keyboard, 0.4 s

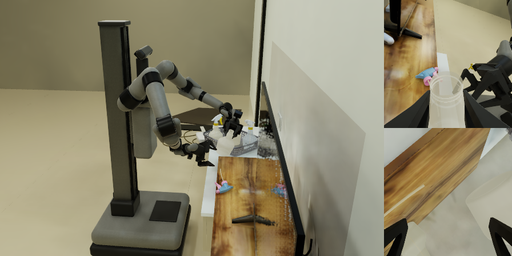R 114 779 1686, 77 53 35, 16 -69 71, 89. L 200 679 1743, -30 25 -92, -92 -32 22, 34. Base. Camera 892, 0 34 94, 100 0 0

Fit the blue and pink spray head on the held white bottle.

R> d11 f7 s29 i2 e8 j14 L> a13 r10 s14 k5 e11 l10 x34
